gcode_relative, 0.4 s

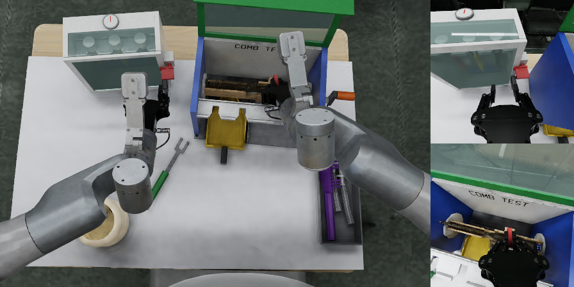R 493 -85 172, 64 11 -76, 16 -99 -1, 7. L 477 179 161, 84 1 -54, 1 -100 0, 37. Camera 176 40 1036, 22 0 -98, 1 -100 0

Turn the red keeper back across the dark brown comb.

T1 G91 G1 X0.2 Y2.8 Z0.8 A0.5 B-2.0 C-15.5 S2.4
T2 G91 G1 X0.0 Y0.0 Z0.0 A0.0 B0.0 C0.0 S37.3
